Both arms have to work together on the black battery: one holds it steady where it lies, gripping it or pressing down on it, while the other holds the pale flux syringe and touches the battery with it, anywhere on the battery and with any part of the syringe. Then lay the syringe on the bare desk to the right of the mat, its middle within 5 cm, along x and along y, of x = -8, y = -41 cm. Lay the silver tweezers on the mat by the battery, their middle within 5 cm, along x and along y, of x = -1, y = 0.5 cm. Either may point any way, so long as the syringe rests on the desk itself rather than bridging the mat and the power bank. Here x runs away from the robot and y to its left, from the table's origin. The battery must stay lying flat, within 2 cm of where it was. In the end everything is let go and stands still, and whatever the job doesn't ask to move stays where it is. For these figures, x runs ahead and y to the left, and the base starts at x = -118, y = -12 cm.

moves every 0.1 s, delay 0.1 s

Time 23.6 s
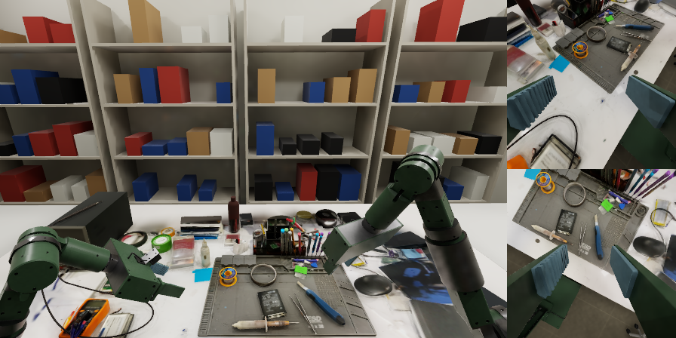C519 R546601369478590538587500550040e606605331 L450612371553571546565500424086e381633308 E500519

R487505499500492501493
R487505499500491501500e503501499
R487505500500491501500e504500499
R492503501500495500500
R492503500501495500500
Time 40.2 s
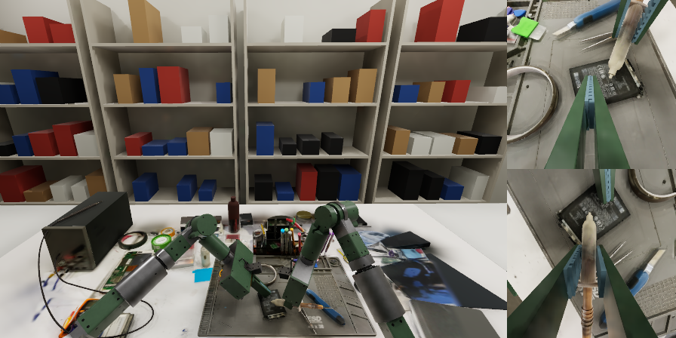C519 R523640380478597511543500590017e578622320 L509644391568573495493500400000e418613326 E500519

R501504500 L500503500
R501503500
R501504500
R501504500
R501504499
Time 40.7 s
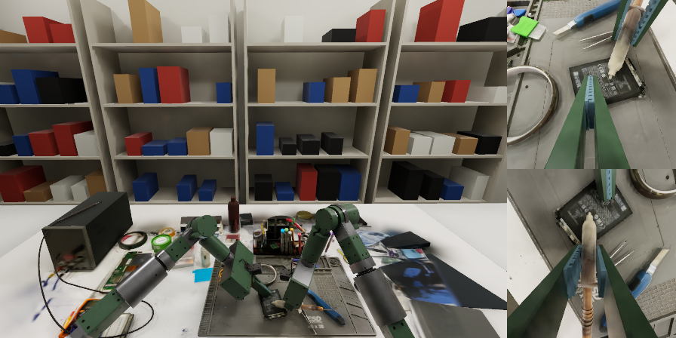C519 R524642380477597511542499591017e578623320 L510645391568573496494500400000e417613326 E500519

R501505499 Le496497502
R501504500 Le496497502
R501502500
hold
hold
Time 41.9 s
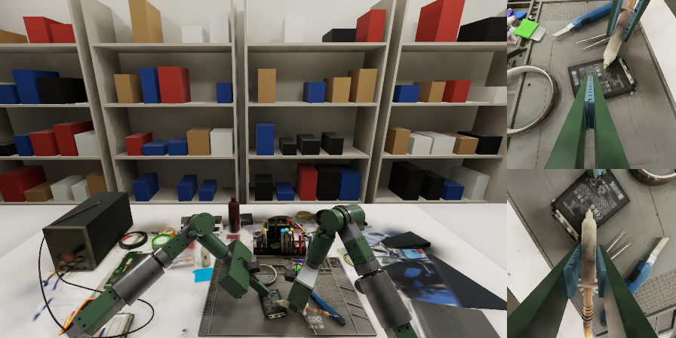C519 R528641379479597512547500588017e581624319 L508641390567574495493500400000e415612327 E500519

R508495499501505501490 L495491499
R511494499501508501490 L492490497
R512494499501508500490 L491490497
R513494499501508500490 L491490498500498500500
R509496499501505501490 L494492499
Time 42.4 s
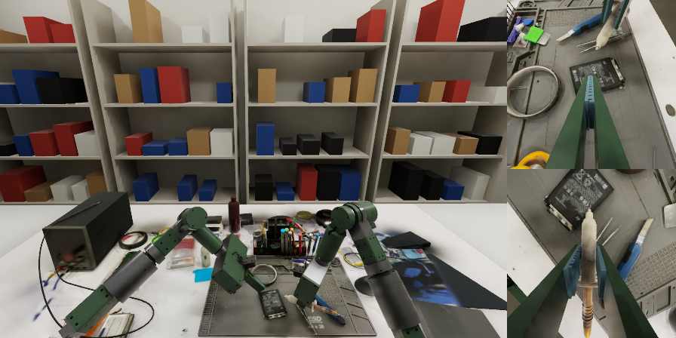C519 R534637378479596517558498581017e583625318 L504636389567574496494500400000e412612327 E500519

R509497499501505501490 L493493498
R512497498501508500490 L491491497500499500500
R513496498501509500490 L489491497500498500500
R513496498501508501490e512502499 L490491497500498499500
R510498499501505501490e512501500 L493493498
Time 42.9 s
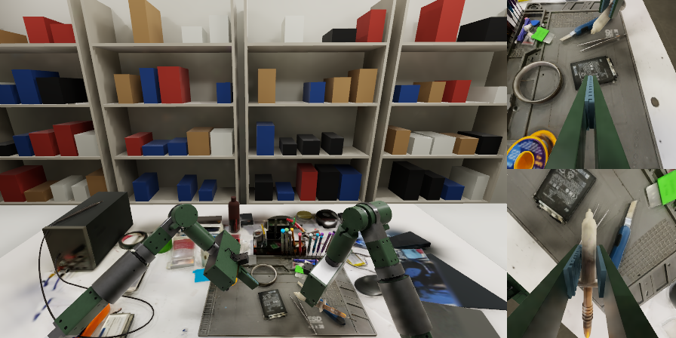C519 R539635378481596521568498573017e585627317 L499632387567574498497500400000e408614327 E500519

R510498499501505500490 L492494498501497500500
R512498498501508500490 L490493497501495500500
R513498499501509500490 L488493496500495500500
R514498498501508501490 L488493496500495500500
R510498498501506501490e512501499 L491495498500497499500
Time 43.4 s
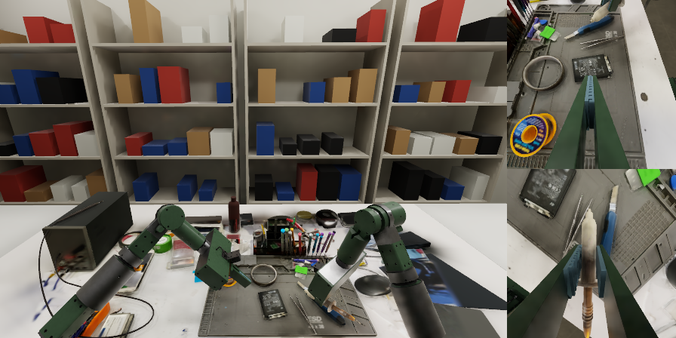C519 R546634377483595525578497562017e590628316 L493628386568574504505500400000e403617325 E500519

R510499499501506500490e513500500 L491496498500497499540
R513499499501507500490 L489494497500496500540
R514498498501508501490 L489493496501495500540
R514498498501508501490 L489494496500495500540
R510500499501506500490 L492496497500497500536
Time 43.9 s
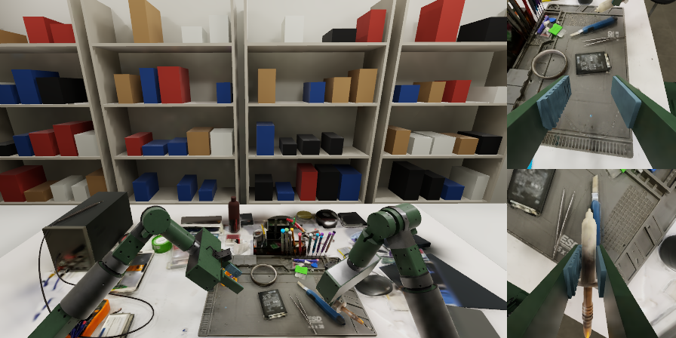C519 R552633376486595529585497552017e595630315 L488626384567573508512500401068e399620323 E500519

R510500499501506500490 L491495498500497499518
R513499498501507500490e514500499 L489494497500496499500
R514500498501508501490e516500499 L488494496501495500500
R514500499501508501490 L488495496501495500500
R510499499501506500490 L491496497500497500500
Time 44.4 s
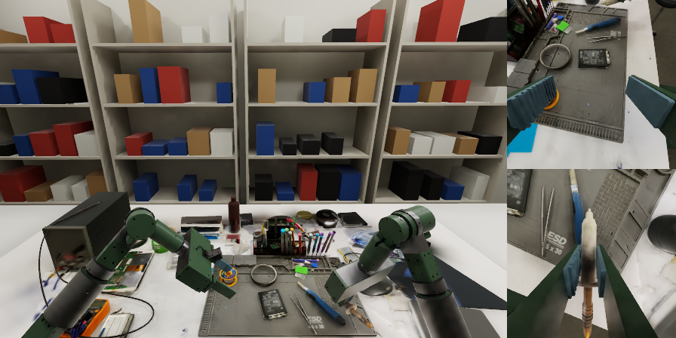C519 R559633375489594533592497539017e600631314 L482624382567573514521500402086e394622320 E500519

R510500499501506500490 L491496497500497500500
R513500498501507500490 L489495496500495499500
R514500498501508500490e514500497 L488495496500495499500
R513501498501508501490e516500498 L488495496500496500500
R510501499501505501490 L491496497500497500500
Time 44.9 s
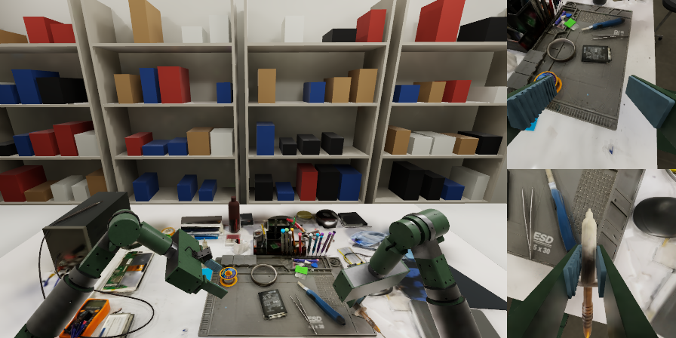C519 R565634374493593536596497527017e603632312 L476621380566573519528500404086e391624318 E500519

R510501499501506500490 L492497497500497500500
R512501498501508500490 L489496496500496500500
R514501498501508501490 L488495496501495500500
R513502498501507501490e515499497 L489495497501495499500
R513502498501508500490e516499497 L489495497500496499500
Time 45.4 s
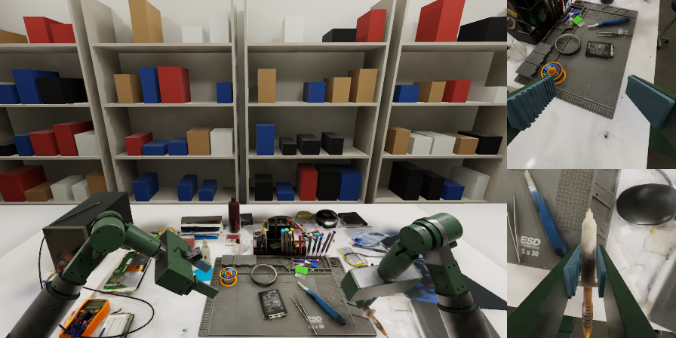C519 R572634374497592538599498512017e608633310 L470619378564572525536500407086e387626315 E500519

R514502498501508500490 L488496496500496500500
R514503498501508501490 L488496496500495500500
R510502499501506500490 L491496497500496500500
R510502499501506500490e512499497 L491496497500497500500
R512503498501508501490e515499496 L489496496500496499500
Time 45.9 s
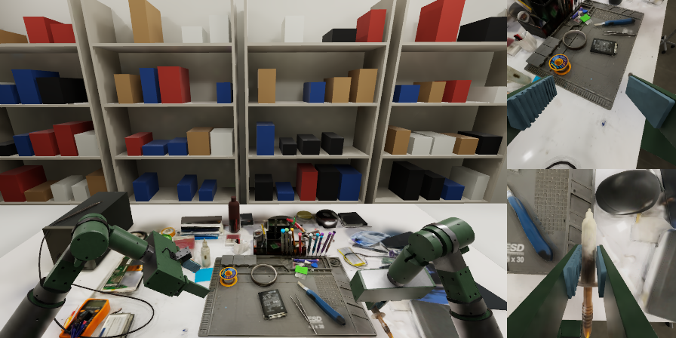C519 R578635373502591540600498500017e612634308 L464618377562573529543500410086e384628313 E500519

R514503498501508500490 L488496496501495499500
R514504498501508500490 L487496495501495500500
R513505498501508501490 L487496495500496500500
R510504498501506501490 L490496497500497500500
R509505499500504500490e513499496 L491496497500497500500
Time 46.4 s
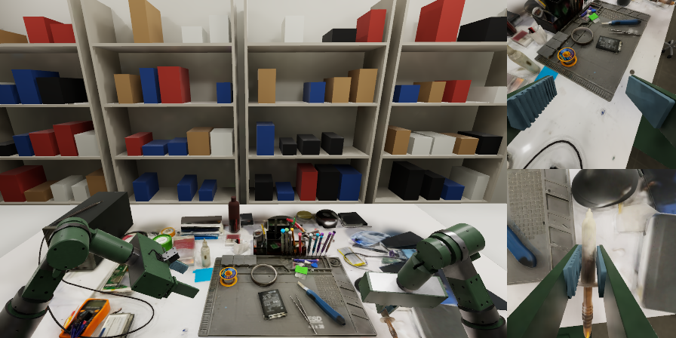C519 R584638372507591542599500485017e618635305 L457616375560572535551500414086e381629311 E500519

R510506499500503500490e516498495 L490496496500496500500
R511505498500503500490 L490497497500496500500
R508503498 L494497498
R505504499 L494497498500498499500
R505505500 L493497497501497499500
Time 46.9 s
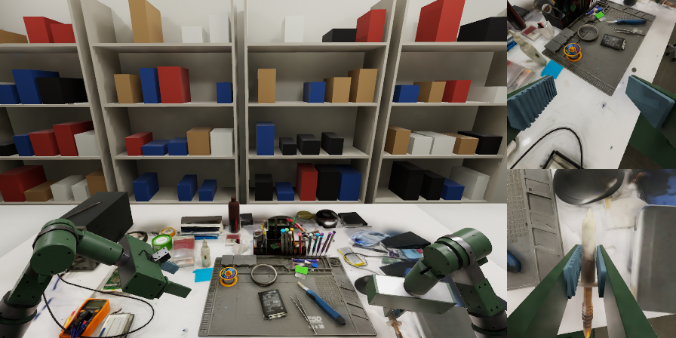C519 R588640371508591541598500482017e622635303 L453615374558572538556499417086e379630310 E500519

R505505499e514498495 L494498497501498500500
R505505499e516496496 L495498498500498500500
R506504499 L495497498
R504503499 L496498498500498500500
R503504500 L496498499
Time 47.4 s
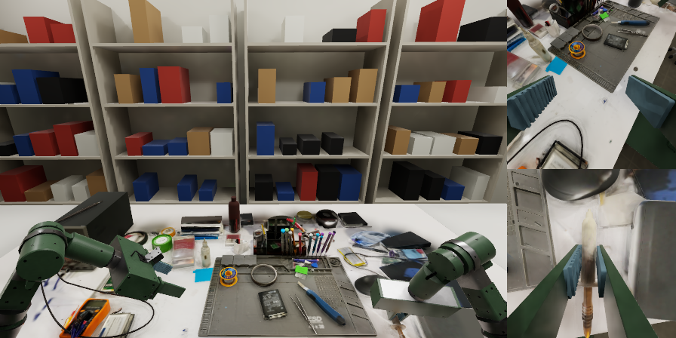C519 R591642371508591541598499482017e628635300 L450614372556572541560500420086e377630308 E500519

R502504500 L496498498500499500500
R502504499e510497497 L497498498
R502504499e512496497 L497498499500499500500
R503504499 L496498498500498500500
R502503500 L496498498
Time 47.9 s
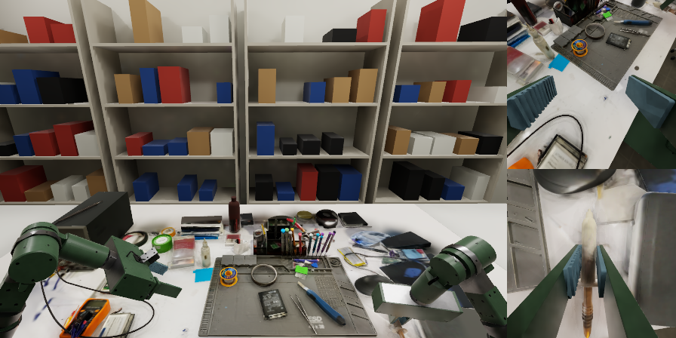C519 R592644371508591542598500482017e630635298 L447613372555572543562500421086e376630308 E500519

R501503500 L498498499501499499500
R501503500 L498498499
R501504500e508497498 L497499498500499500500
R501504500e509497498 L497498498
R501505499 L497498499500498500500
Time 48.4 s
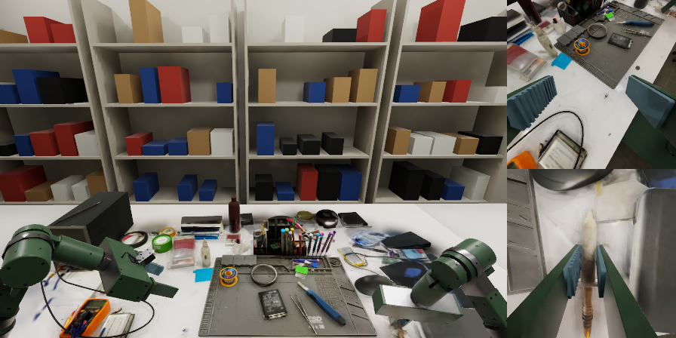C519 R593646371508591542598500482017e632634297 L445613371554572544564500423086e375631307 E500519

R500503499501500500517 L498498499
R500501500500500500517
R500500500500500500510
hold
hold
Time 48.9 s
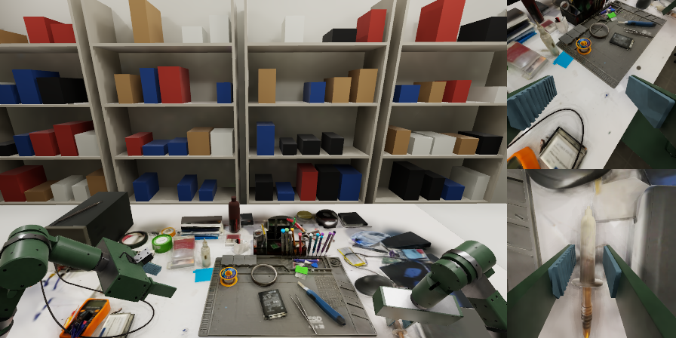C519 R593647371508590542598500482034e633634297 L445613371553572545565500424086e375631307 E500519

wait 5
R500494500
R500488500
R500486500
R500487500
R495490501500499500500e503489510
R489491501499497500500e502489511
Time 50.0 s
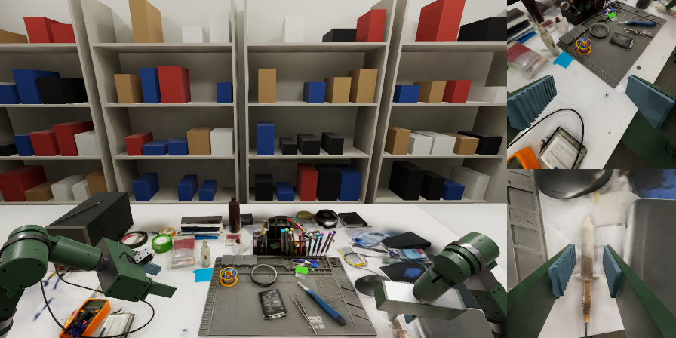C519 R592641371508591542598500482034e632632301 L445613371553572545565500424086e375631307 E500519

R489491502500496500500
R489491502500496500500
R488491501500496500500
R490492501500497500500
R490495501500497500500e500491509
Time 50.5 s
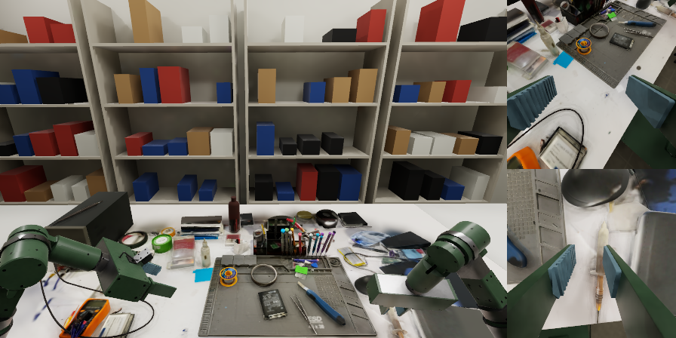C519 R586637371505591542599500488034e631628306 L445613371553572545565500424086e375631307 E500519

R487495502500496500500e500490509
R487494502499496500500
R487495502499497500500
R487495502500497500500
R486495501500496500500
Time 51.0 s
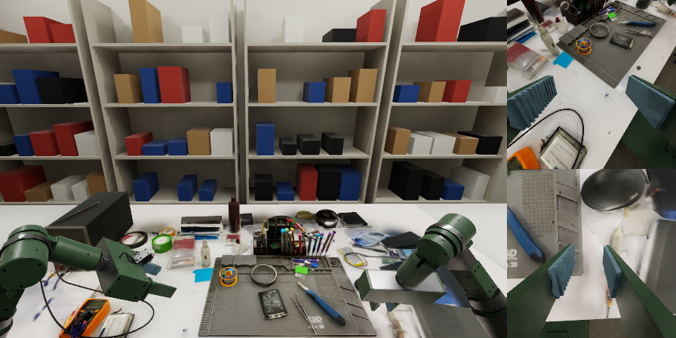C519 R579634372502591542600500495034e629625310 L445613371553572545565500424086e375631307 E500519

R486495501500496500500
R487495502500496500500
R487496502500496500500e496493508
R487497501500497500500e496493507
R486497501500497500500
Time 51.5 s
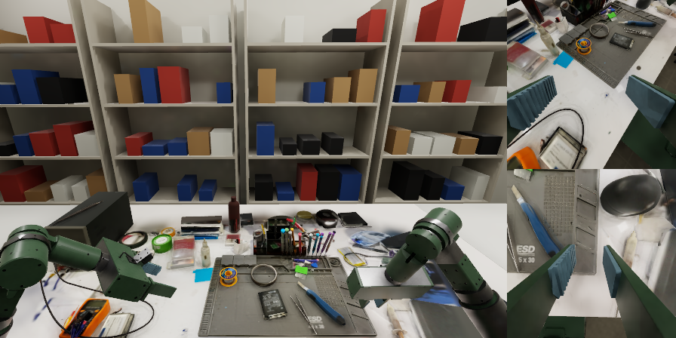C519 R572632373499591541600500502034e625623313 L445613371553572545565500424086e375631307 E500519

R486497502499496500500
R486496502499496500500
R486496502500496500500
R485497501500496500500
R486497501500497500500
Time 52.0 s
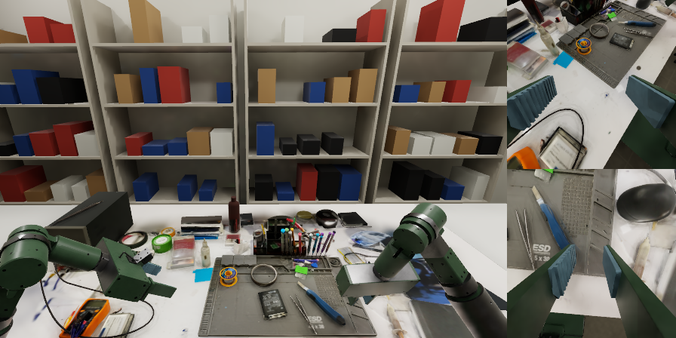C519 R565631374497591540600500509034e621621317 L445613371553572545565500424086e375631307 E500519

R486497502500496500500
R486498502500496500500
R486498501500496500500
R486498501500496500500
R486498502499497500500
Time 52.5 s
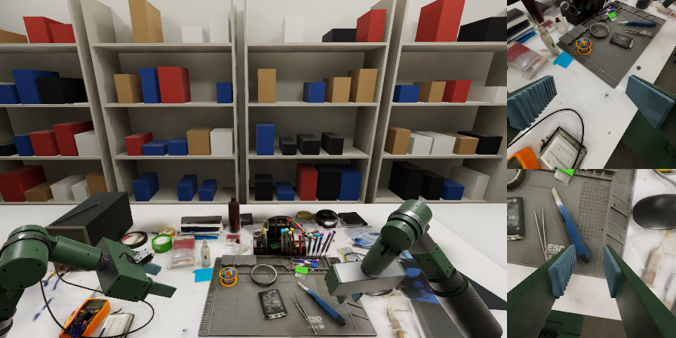C519 R558630374494591540599500516034e616620319 L445613371553572545565500424086e375631307 E500519

R485498502499496500500
R486498501500496500500
R486498501500496500500e486501502
R486499501500496500500e485502502
R486501501500497500500
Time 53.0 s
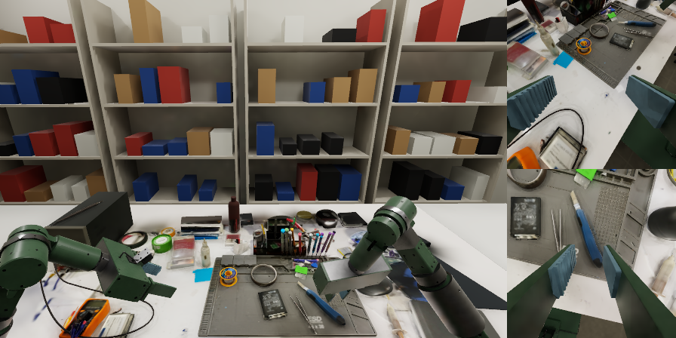C519 R549629375491592539597500523034e610619322 L445613371553572545565500424086e375631307 E500519

R486501501500497500500
R485501502499497500500
R486501502499497500500
R487501501500497500500
R489501501500497500500e487503499
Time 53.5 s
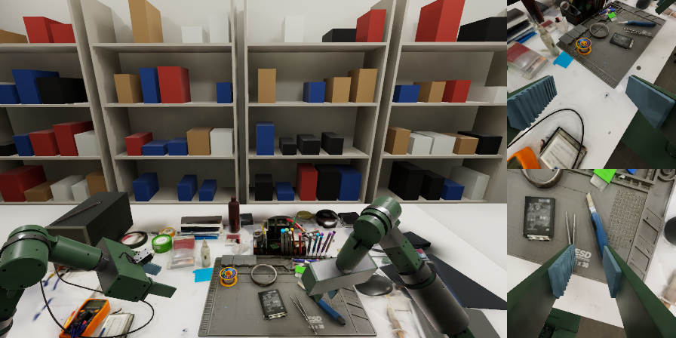C519 R542630376489592537596500529034e605619322 L445613371553572545565500424086e375631307 E500519

R490500501500497500500e487504499
R490500501
R494500500500499500500
R496502500
R495504501
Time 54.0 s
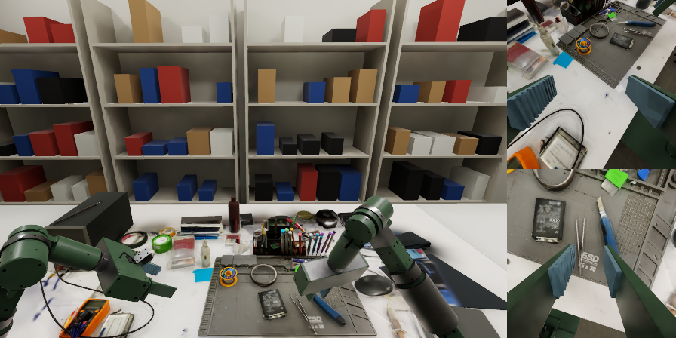C519 R539630377488592537595500531034e601621322 L445613371553572545565500424086e375631307 E500519

R495504501
R495504500e491506496
R496504500e490506496
R496504500
R496503500
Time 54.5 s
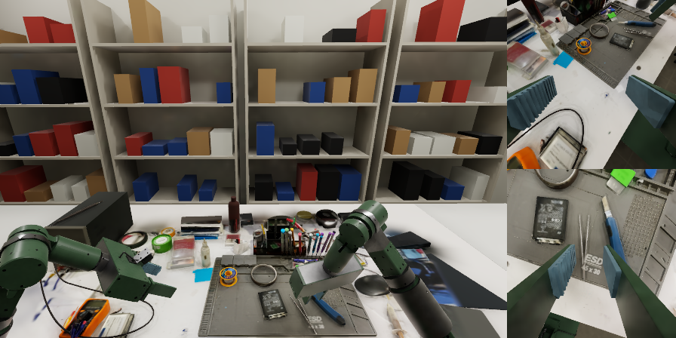C519 R537633377488592537595500531034e599622321 L445613371553572545565500424086e375631307 E500519

R496503500
R497503500
R497503500
R497503501
R497503501e491505497
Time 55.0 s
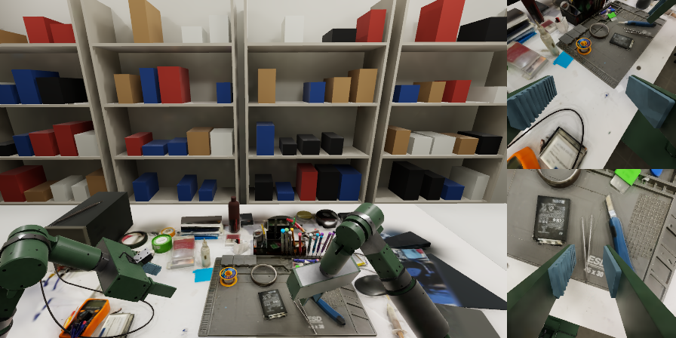C519 R535634377488592537595500531034e597623321 L445613371553572545565500424086e375631307 E500519

R497503500e491505496
R496503499
R496502500
R497501500
R499500500
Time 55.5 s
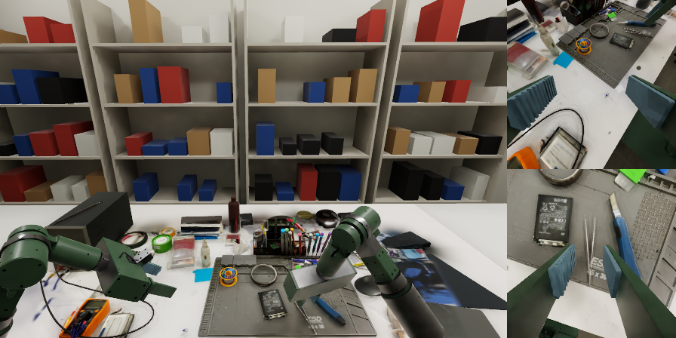C519 R533635377488592537595500531034e595625319 L445613371553572545565500424086e375631307 E500519

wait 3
R501506499
R501512498
R501513498
R501513498
R501513499
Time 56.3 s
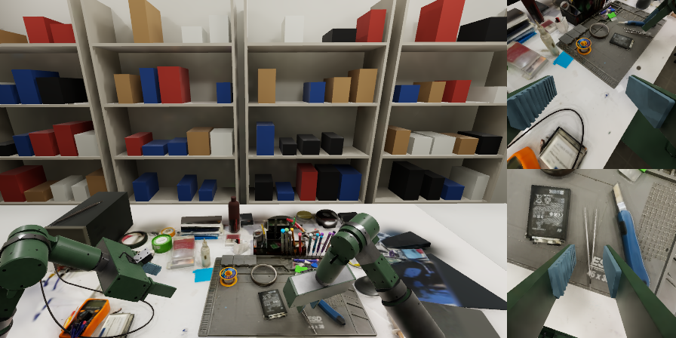C519 R533642376488592537595500531034e596628317 L445613371553572545565500424086e375631307 E500519

R501509499
R500508499e497507493
R500510500e496509492
R500507499
R500505499
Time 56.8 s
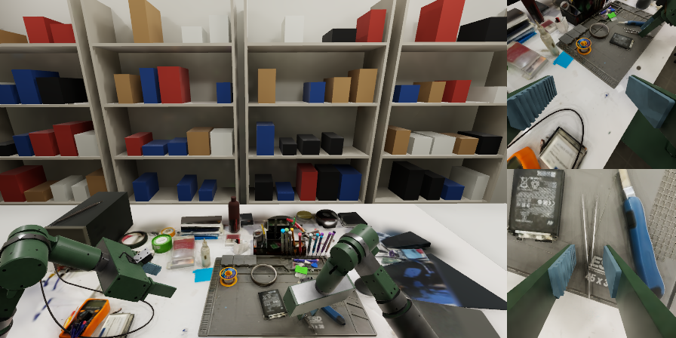C519 R534646376488592537595500531034e596631314 L445613371553572545565500424086e375631307 E500519

R500506500
R500504500500499500467
R500501500500499500467
R500500500500500500483
R500500500500500500494
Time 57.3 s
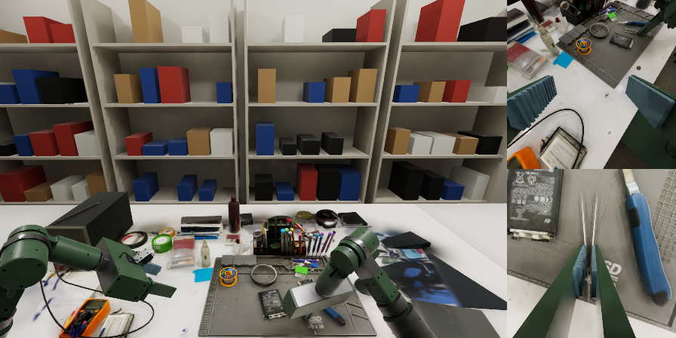C519 R534647376488592537595500531007e596632313 L445613371553572545565500424086e375631307 E500519

R500500500500500500495
R500499500500500500495
R500493500
R500488500
R500487500
R500486500
R500485500
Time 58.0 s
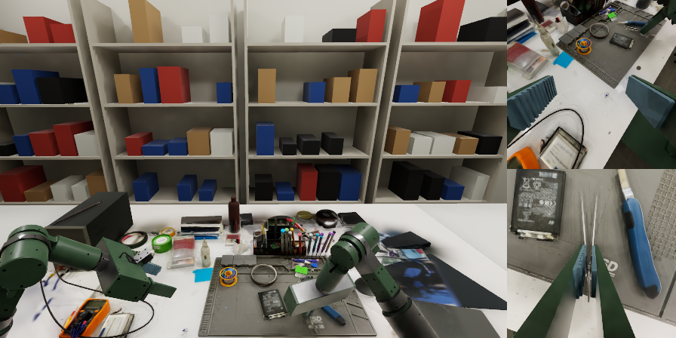C519 R534643376488592537595500532007e595630315 L445613371553572545565500424086e375631307 E500519

R500486500
R500492500e493498502
R499497500e494501499
hold
hold
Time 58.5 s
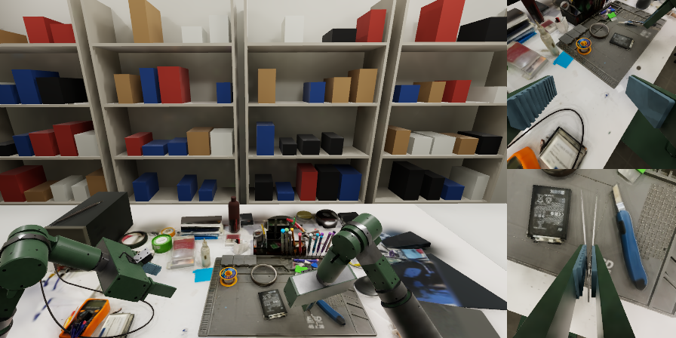C519 R534639376488592537595500532007e593628317 L445613371553572545565500424086e375631307 E500519

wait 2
R495498501
R489496502500498500495
R486496502
R486495503500498500495
R486495502500497500495
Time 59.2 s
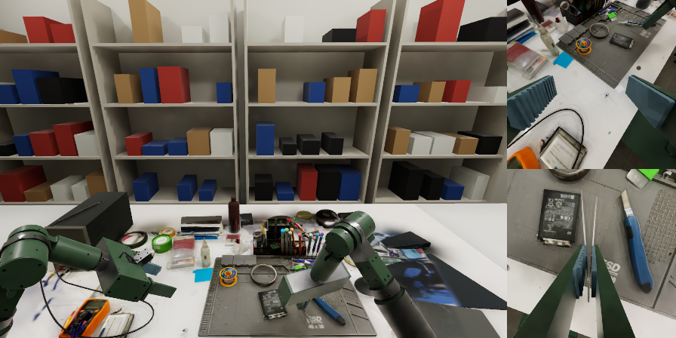C519 R529637377487592536594500534007e590627318 L445613371553572545565500424086e375631307 E500519

R489496502
R489497502500498500495
R487498502500497500495e485499499
R486498502500497500495e483500499
R486497502500497500495
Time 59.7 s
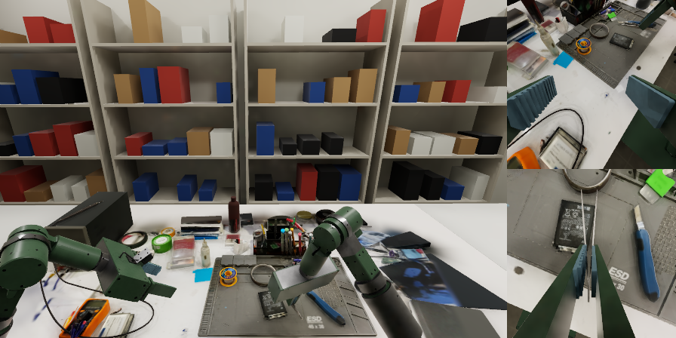C519 R521636378485592536592500539007e584625319 L445613371553572545565500424086e375631307 E500519

R485498502500497500495
R485497502500497500495
R490498502
R490499502500498500495e488500497
R488500502500497500495e485501496
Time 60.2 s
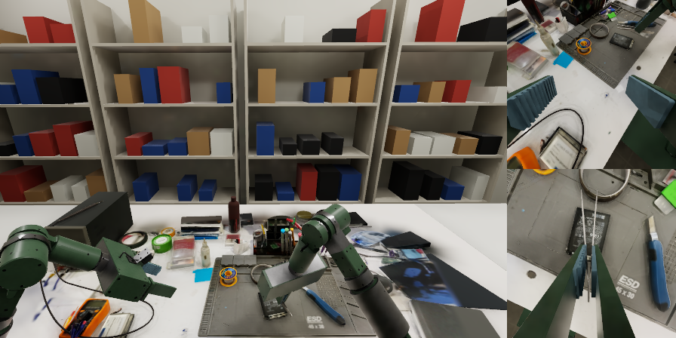C519 R515635379484592535590499543007e578623320 L445613371553572545565500424086e375631307 E500519

R486499502501497500495
R486500502500497500495
R485499502500497500495
R488499502
R490501502500497500495e487501496
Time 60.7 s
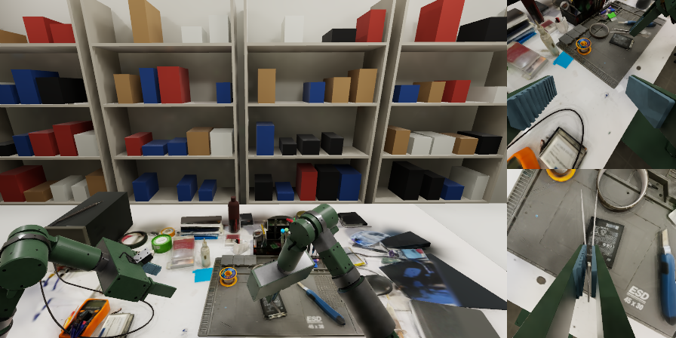C519 R509635380482592534588500547007e573623319 L445613371553572545565500424086e375631307 E500519

R488502502500497500495e485502494
R486502502500498501495
R485502501500497500495
R488501501500497500495
R489503502500497500495
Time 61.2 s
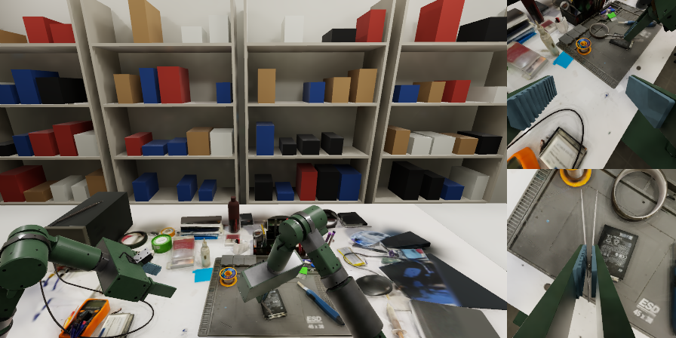C519 R502637381480592533585500552007e567622318 L445613371553572545565500424086e375631307 E500519

R489505502500497500495e489501495
R489505502e488502494
R489504501500498500495
R493503501
R494504501500498500495
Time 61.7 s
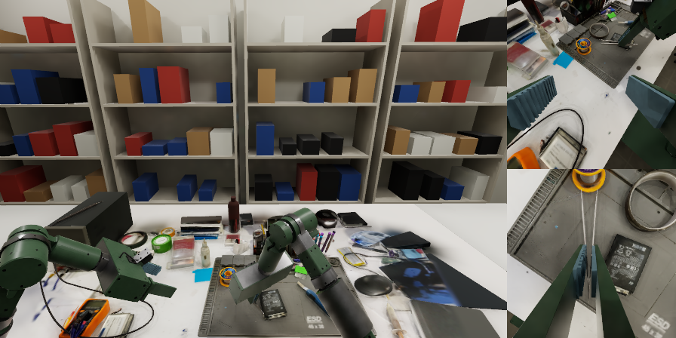C519 R497639382479592533583500555007e564622317 L445613371553572545565500424086e375631307 E500519

R495505501
R495506500
R495505500
R496504501
R497504501500499500495
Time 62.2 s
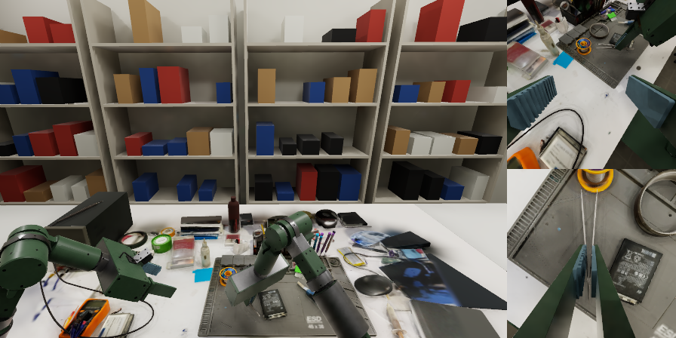C519 R494642383478592532582499557007e562623316 L445613371553572545565500424086e375631307 E500519

R497504500e494503495
R498504500e494504494
R498504500
R499504500
R499504500
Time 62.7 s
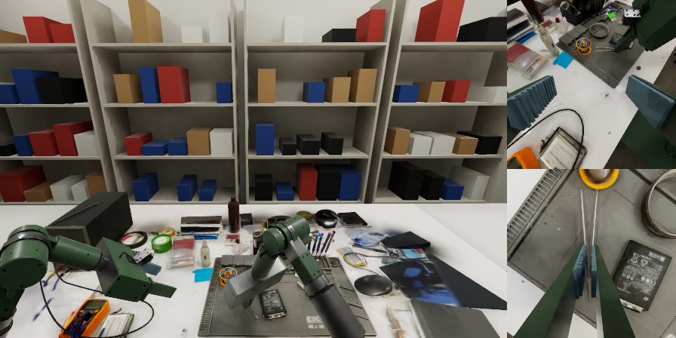C519 R493644383478592532582499557007e561624314 L445613371553572545565500424086e375631307 E500519

R498504500
R499503500
R499503500
R500504500
R500505500
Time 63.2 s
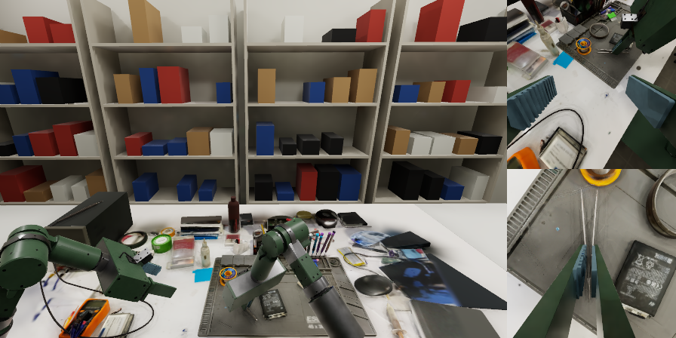C519 R493646383478592532582500557007e561624314 L445613371553572545565500424086e375631307 E500519

R500505500
R500502500500500500522
R500500501500500500522
R500500501500500500511
hold
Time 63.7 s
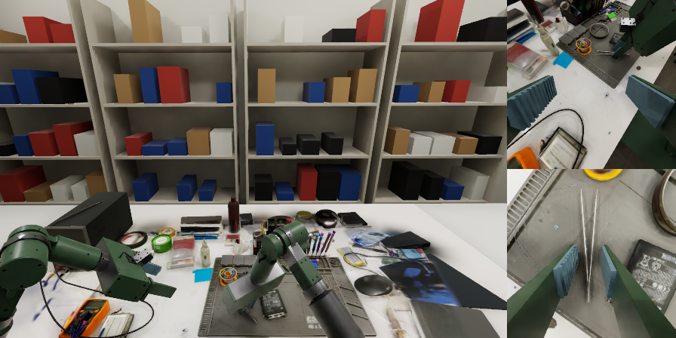C519 R492647383478592532582500557028e561625313 L445613371553572545565500424086e375631307 E500519

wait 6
R500494499
R500488499
R501486499
R500485500
R500485500
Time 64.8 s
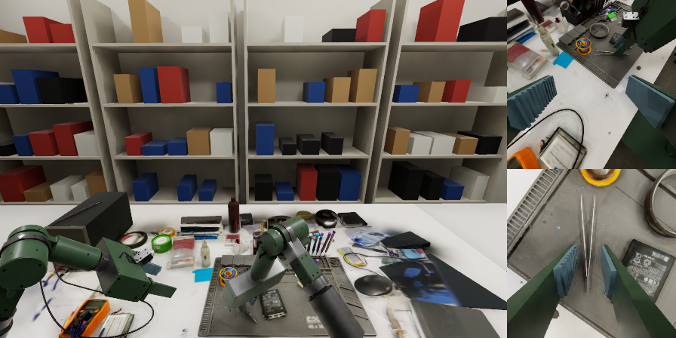C519 R493643383479592532582499557028e560623315 L445613371553572545565500424086e375631307 E500519

R500490500
R501491499
R501488497
R501486498
R501486498
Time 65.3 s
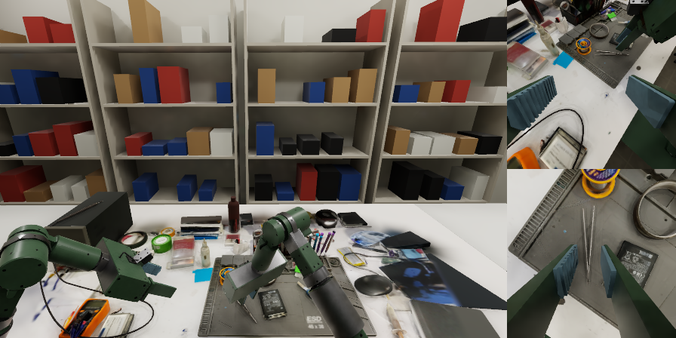C519 R494637382479592532582499557028e560620317 L445613371553572545565500424086e375631307 E500519

R502486498
R502486498
R501486497
R501491498
R502491498
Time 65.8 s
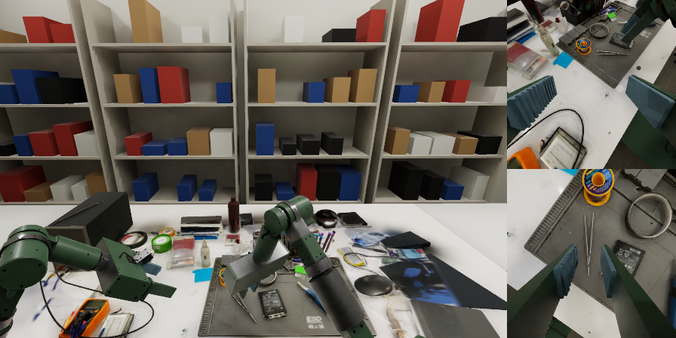C519 R494630381479592532582499557028e559617318 L445613371553572545565500424086e375631307 E500519

R503488495e495498499
R504487495e495498499
R503488495
R504488495
R503491496
